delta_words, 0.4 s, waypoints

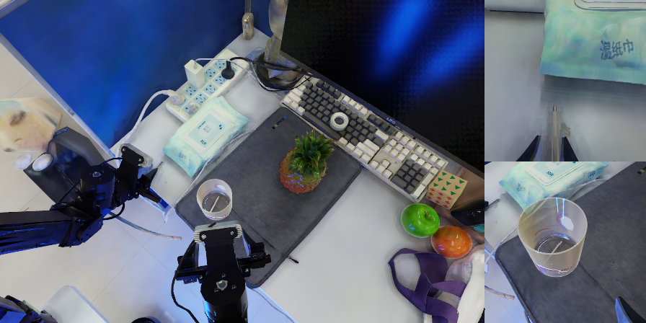R -39 625 95, -13 57 81, 99 0 16, 87. L -228 749 286, 44 56 70, 85 1 -53, 13. Camera 773, 1 92 38, 100 -1 0

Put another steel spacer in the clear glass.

R right 0 tipaway 0 open 1 L right 6 down 19 away 9 tipright 1 open 1
